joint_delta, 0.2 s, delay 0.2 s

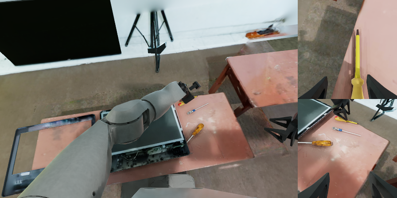R joints -29 -96 82 101 -61 22 23, 374 -486 253, 56 58 -59, 72 -69 0, 55. L joints 49 -4 -87 -30 41 24 19, 642 -195 36, 25 -45 -86, -89 -46 -1, 54. Torso joints -363. Base. Camera 162 62 898, 47 0 -88, 0 -100 0

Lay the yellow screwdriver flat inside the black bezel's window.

R500500500500500500500501 L498488498525498488506501 B500500500
